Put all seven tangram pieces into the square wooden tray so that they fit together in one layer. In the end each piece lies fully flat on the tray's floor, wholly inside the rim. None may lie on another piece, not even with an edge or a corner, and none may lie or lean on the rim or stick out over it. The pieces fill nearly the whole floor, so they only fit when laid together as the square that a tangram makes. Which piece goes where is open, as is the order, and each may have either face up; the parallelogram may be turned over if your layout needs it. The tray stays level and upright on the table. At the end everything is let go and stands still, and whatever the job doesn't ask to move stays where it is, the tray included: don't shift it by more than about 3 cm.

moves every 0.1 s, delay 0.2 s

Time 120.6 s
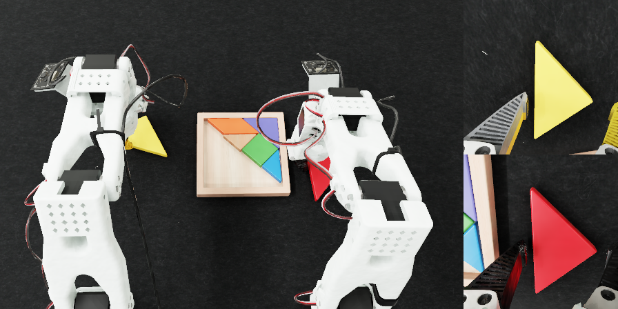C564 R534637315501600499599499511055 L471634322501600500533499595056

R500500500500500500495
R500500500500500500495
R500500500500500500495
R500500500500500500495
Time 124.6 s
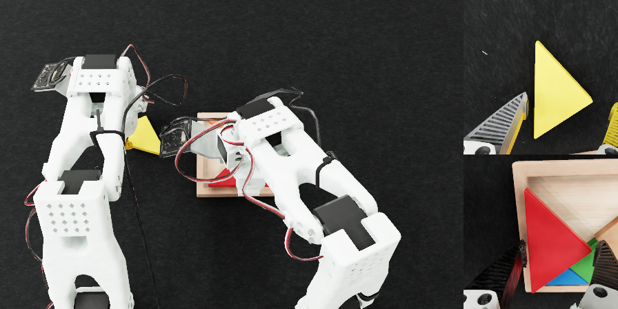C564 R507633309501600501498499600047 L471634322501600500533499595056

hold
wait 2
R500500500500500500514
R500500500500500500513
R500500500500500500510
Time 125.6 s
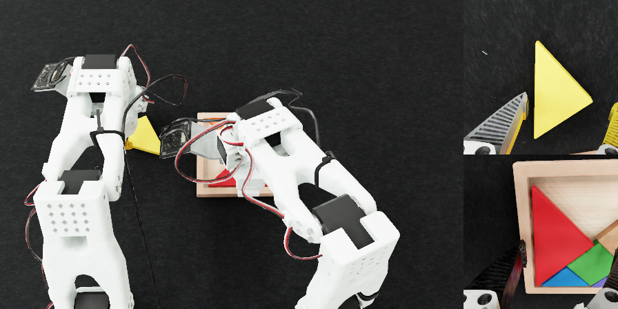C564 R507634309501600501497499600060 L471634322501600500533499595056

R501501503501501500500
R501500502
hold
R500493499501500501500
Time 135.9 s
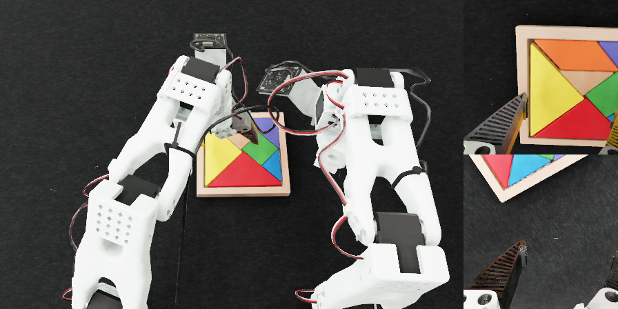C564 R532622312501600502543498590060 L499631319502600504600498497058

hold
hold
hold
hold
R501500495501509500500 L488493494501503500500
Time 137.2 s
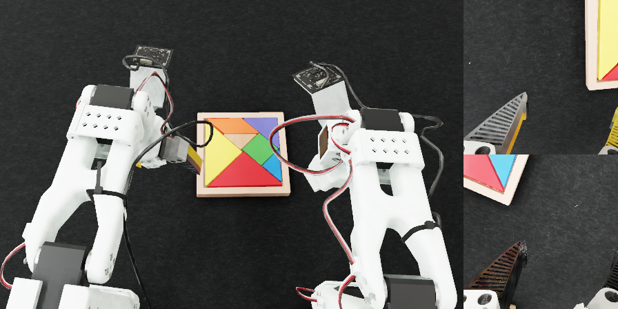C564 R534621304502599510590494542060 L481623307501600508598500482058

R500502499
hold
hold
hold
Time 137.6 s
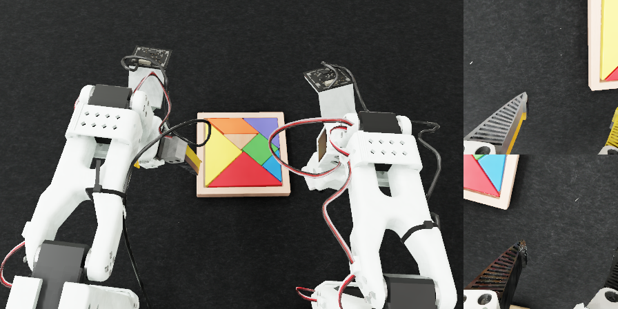C564 R535622304502600508595496532060 L481623307501600507598500481058

hold
hold
hold
hold
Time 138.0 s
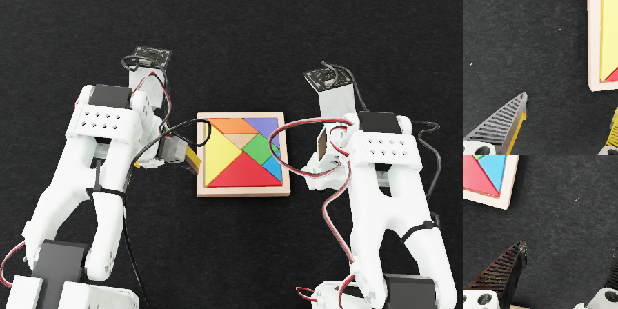C564 R535622304502600508595496532060 L481623307501600508598500481058

hold
hold
hold
hold
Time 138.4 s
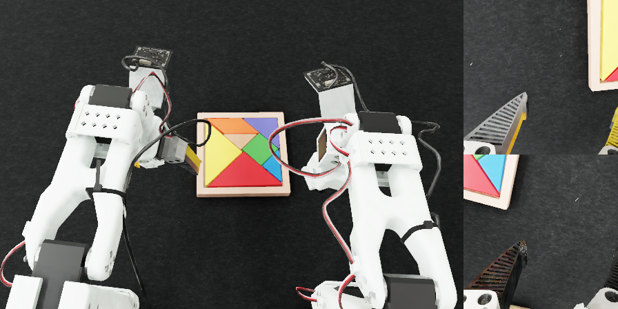C564 R535622304502600508595496532060 L481623307501600507598500481058

hold
hold
hold
hold
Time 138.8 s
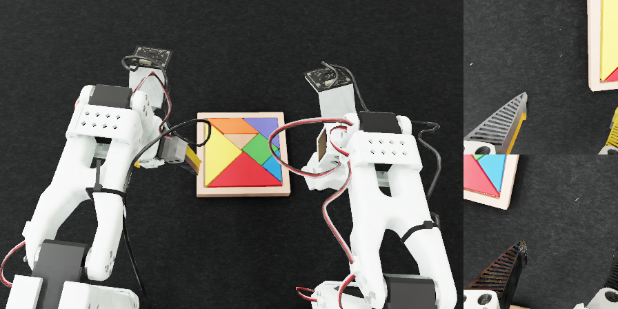C564 R535622304502600508595496532060 L481623307501600507598500481058

done
